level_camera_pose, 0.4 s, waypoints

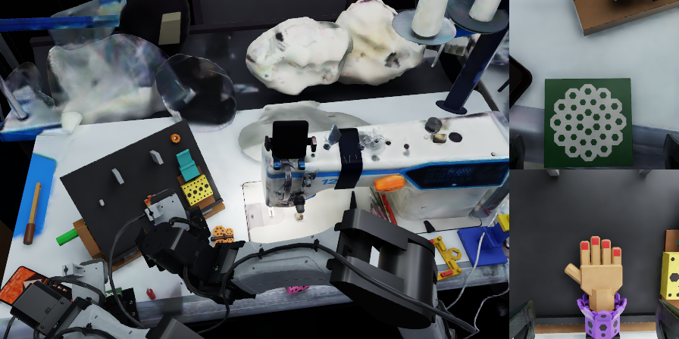R -175 712 382, -49 44 75, 84 0 55, 79. L -281 791 238, -13 87 47, 96 -1 28, 88. Camera 820, 0 81 58, 100 0 0
R456678345451544575584500555079 L430698309487587547596499528088

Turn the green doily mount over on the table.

R456678345451544575584500555080 L428701312485587548596500529088
